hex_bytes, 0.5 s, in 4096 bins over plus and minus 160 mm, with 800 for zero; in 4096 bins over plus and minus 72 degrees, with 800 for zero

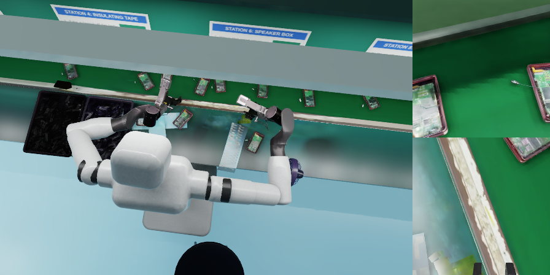R 204 1255 440, -37 84 41, 46 -21 86, 23. L -185 1289 531, 29 67 68, 92 0 -39, 69. Camera 1336, -1 97 23, 100 1 0

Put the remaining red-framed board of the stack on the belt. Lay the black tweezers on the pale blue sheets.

6F16F27C59D96465ABB3753BBC65436F37FC8EB000
